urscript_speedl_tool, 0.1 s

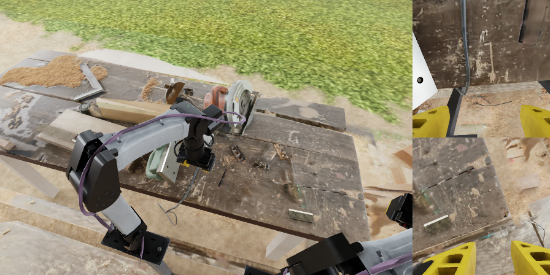R 466 511 180, 26 87 41, 84 1 -55, 29. L -31 621 383, 4 100 5, 94 -2 -34, 59. Camera 777, 0 78 63, 100 0 0

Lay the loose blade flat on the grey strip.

speedl(in_tool([0.000, 0.000, 0.000, 0.00, 0.00, 0.00]), a=5) # right
rq_move(176) # right
speedl(in_tool([0.021, 0.109, 0.020, -0.05, 0.13, 0.39]), a=5) # left
rq_move(93) # left
